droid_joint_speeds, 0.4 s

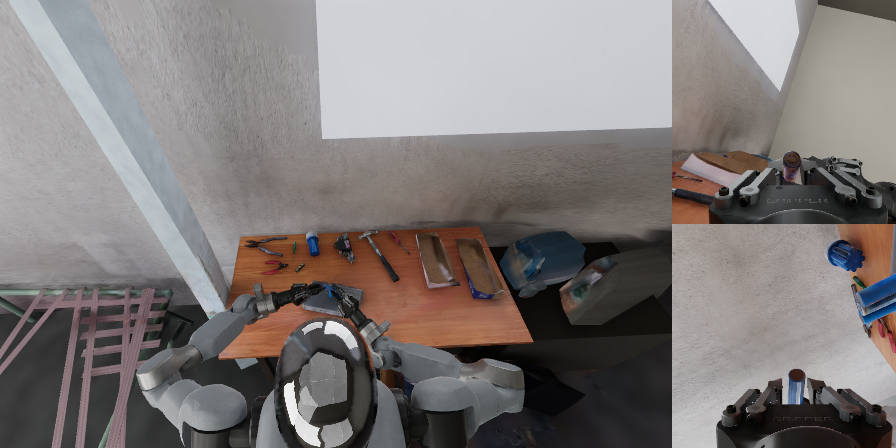R joints -42 42 -47 104 159 9 -38, 486 -21 198, 81 58 11, -17 41 -90, 25. L joints 34 -43 33 -75 -76 -15 58, 484 18 214, 19 -97 15, -94 -14 31, 18. Camera -115 -11 1256, 66 -3 -75, -5 -100 -1

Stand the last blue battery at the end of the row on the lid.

[-0.23, -0.02, 0.23, 0.04, -0.13, -0.06, 0.08, 0.70, 0.00, -0.01, -0.01, 0.00, 0.00, 0.00, 0.00, 1.00]
